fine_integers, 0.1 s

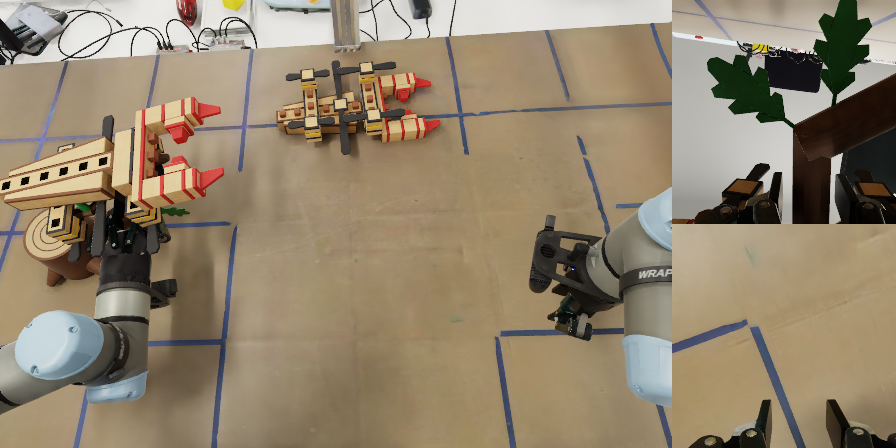R 336 -319 108, 0 0 -100, 94 -34 0, 41. L 529 370 160, 99 13 -1, -13 99 -12, 39. Camera 181 -18 786, 41 5 -91, -2 -100 -7
33644,-31928,10836,-25722,-18002,-2,4103,52873,37001,16049,-1924,15699,95,3908

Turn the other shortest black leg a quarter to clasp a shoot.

33648,-31934,10828,-25721,-18000,12,5047,50722,36620,15943,-1928,15702,90,3947
